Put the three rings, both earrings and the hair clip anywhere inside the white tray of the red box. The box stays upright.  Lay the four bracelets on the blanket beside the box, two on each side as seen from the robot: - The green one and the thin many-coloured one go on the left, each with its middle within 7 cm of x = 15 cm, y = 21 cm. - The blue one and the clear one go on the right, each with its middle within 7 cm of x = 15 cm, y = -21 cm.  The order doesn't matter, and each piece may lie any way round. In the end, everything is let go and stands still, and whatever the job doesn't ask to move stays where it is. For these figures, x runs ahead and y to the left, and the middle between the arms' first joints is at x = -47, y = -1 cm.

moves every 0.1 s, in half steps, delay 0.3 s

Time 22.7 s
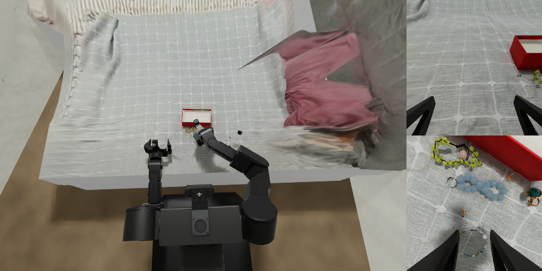C568 R498799363491597521587497549039e570761316 L437794360498533594600500502099e430793239

R484508505492494494500e486454537
R495502516498494490500
R494510508494498496500
R486516497490496496500e483472523
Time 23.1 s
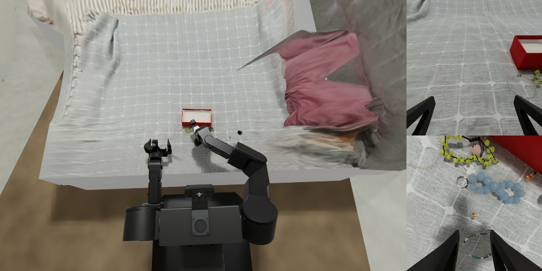C568 R494802361492599512586501551039e567757320 L437794360498533594600500502099e430793239

R488510499494496496500e487462527
R501498514504498494500
R502498508
R502504500
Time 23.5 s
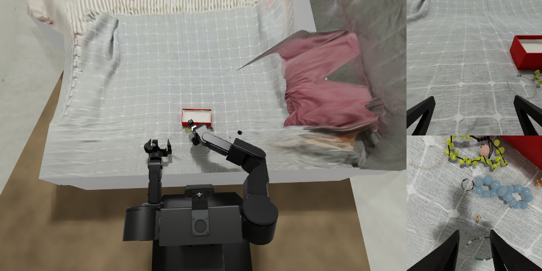C568 R492804361494600506585502553039e565752324 L437794360498533594600500502099e430793239

R502504500
R502504500
R502504500
hold
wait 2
